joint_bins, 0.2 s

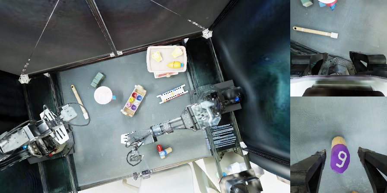R joints 7 27 -3 12 60 -72, -99 4 52, -19 6 -98, 27 96 1, 45. L joints 19 -32 27 1 89 -5, 74 279 253, 4 -9 -100, -92 -39 0, 45. Camera 41 -83 1002, 9 -3 -100, -25 -97 0

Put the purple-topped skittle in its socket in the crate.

128 128 128 128 128 128 195 128 128 128 128 128 128 194
